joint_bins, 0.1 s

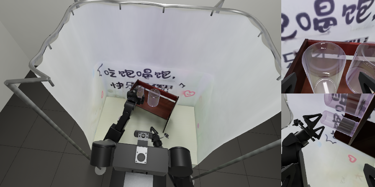R joints 14 16 28 -94 -74 39 -14, 302 -65 285, 79 45 41, 49 -8 -87, 100. L joints 26 -5 -23 110 8 12 -60, 522 66 443, 91 -27 -30, -28 -96 0, 92. Camera -187 0 1461, 57 4 -82, 10 -99 2

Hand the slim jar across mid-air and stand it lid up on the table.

128 128 128 128 128 128 128 255 130 129 128 121 130 127 132 234
